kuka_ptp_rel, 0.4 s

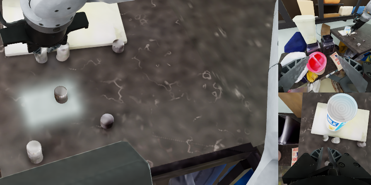R joints -156 65 136 -93 168 21 -47, 494 -101 70, 28 -1 -96, 1 -100 2, 13. L joints -2 54 5 -128 -62 25 -45, 255 393 204, 75 -33 -58, -40 -91 0, 83. Camera -3 6 692, 47 -32 -82, -38 -92 13

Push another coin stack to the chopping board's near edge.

R: PTP_REL {A1 -2.27, A2 -0.53, A3 4.58, A4 -9.69, A5 0.29, A6 -10.44, A7 -6.48}
R: GRIP(11.9)
